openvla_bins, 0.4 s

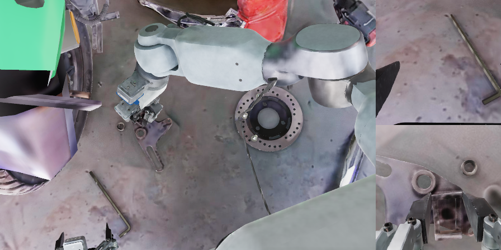R -125 -12 1182, -23 46 86, -74 -65 15, 35. L -236 237 1074, -14 -51 85, 98 -20 4, 100. Camera 1201, 0 -23 -97

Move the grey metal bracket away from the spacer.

145 132 126 128 128 128 38 128 128 128 128 128 128 255
